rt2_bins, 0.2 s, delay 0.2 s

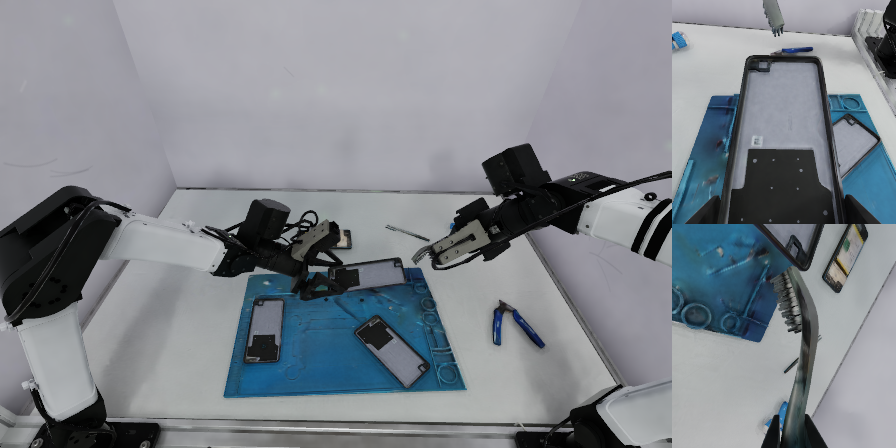R 316 -225 204, 49 35 -80, 64 48 60, 14. L 278 3 131, 2 -91 -42, -100 -4 6, 73. Camera -168 5 656, 76 1 -65, 2 -100 1

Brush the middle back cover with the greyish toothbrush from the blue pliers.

0 121 114 114 130 144 117 255 122 131 123 130 130 149 85
